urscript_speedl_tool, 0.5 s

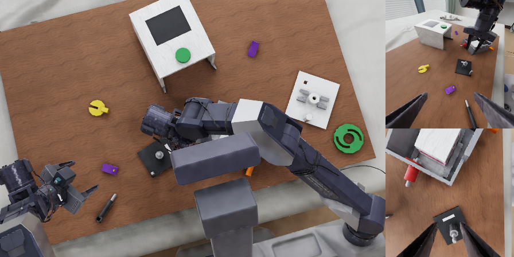R -36 1231 143, -11 99 -3, 13 -2 -99, 36. L -262 1152 59, 46 79 41, 73 -7 -68, 77. Camera 1342, 0 99 15, 100 0 0

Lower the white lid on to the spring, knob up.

speedl(in_tool([0.105, -0.027, -0.033, 0.00, 0.09, 0.05]), a=5) # right
rq_move(155) # right
speedl(in_tool([0.000, 0.000, 0.000, 0.00, 0.00, 0.00]), a=5) # left
rq_move(45) # left
